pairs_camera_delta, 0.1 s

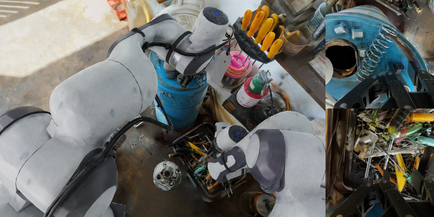R 258 206 1060, -2 34 94, -73 64 -24, 39. L 92 -102 822, -10 36 93, -47 80 -37, 26. Camera 1286, -1 -37 -93

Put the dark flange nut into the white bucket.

R: grip=-1 | L: position x=+0 y=+0 z=+5 rotation rx=+0.9 ry=+0.7 rz=-0.3 grip=+1
